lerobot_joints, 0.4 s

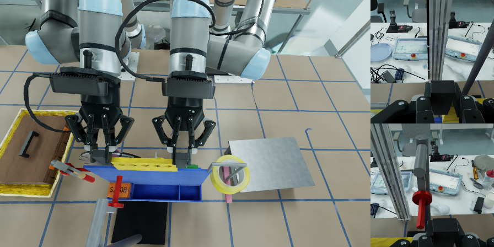R joints 101 -75 86 -156 -101 7, 738 -148 442, 81 -4 -58, -4 -100 1, 27. L joints -111 -113 -77 -27 104 -12, 743 26 444, 82 -4 -58, -4 -100 2, 27. Camera 860 13 813, -48 5 -87, 1 100 5
{"right_j1.pos": 101.3, "right_j2.pos": -75.2, "right_j3.pos": 86.1, "right_j4.pos": -155.6, "right_j5.pos": -101.5, "right_j6.pos": 6.7, "right_grip.pos": 31, "left_j1.pos": -110.7, "left_j2.pos": -112.6, "left_j3.pos": -76.6, "left_j4.pos": -27.1, "left_j5.pos": 104.1, "left_j6.pos": -11.8, "left_grip.pos": 31}

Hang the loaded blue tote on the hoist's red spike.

{"right_j1.pos": 101.1, "right_j2.pos": -74.3, "right_j3.pos": 84.9, "right_j4.pos": -155.5, "right_j5.pos": -101.2, "right_j6.pos": 6.5, "right_grip.pos": 0, "left_j1.pos": -110.4, "left_j2.pos": -113.6, "left_j3.pos": -75.4, "left_j4.pos": -27.5, "left_j5.pos": 103.8, "left_j6.pos": -11.6, "left_grip.pos": 0}
